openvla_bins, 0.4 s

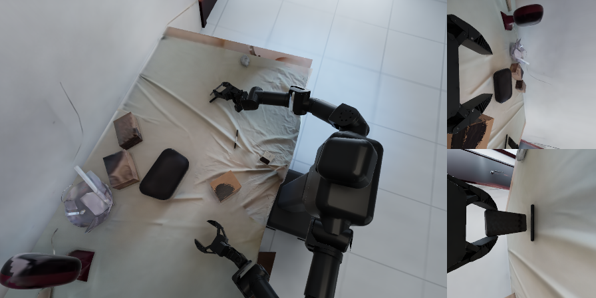R -34 -402 1489, -57 -47 68, -75 63 -20, 69. L -113 379 1082, -78 -42 46, 57 -79 25, 92. Camera 1449, 0 -29 -96

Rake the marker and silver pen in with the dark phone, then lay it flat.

128 130 135 125 131 127 73 128 128 128 128 128 128 248
